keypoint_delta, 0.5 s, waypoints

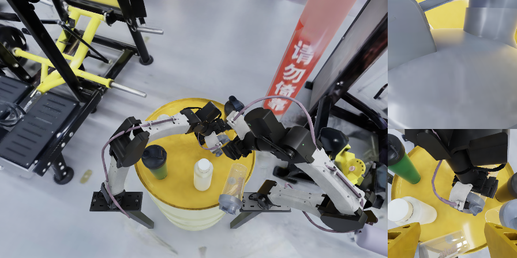R 126 676 341, -50 75 42, 65 0 76, 66. L 97 901 476, 48 86 17, -80 51 -32, 82. Camera 986, 0 87 49, 100 0 0

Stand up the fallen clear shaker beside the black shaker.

R500500500497500497503500503 L450458543518489449492514477
